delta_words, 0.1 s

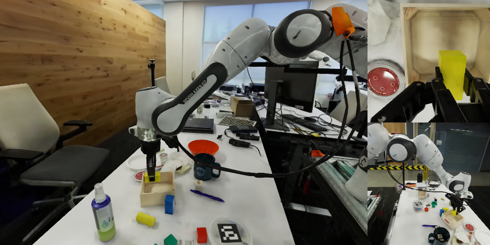R -119 434 596, 1 100 0, 14 0 -99, 29. Camera 523, 0 33 94, 100 -1 0

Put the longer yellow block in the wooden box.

R left 8 down 39 away 2 tipaway 0 close 29
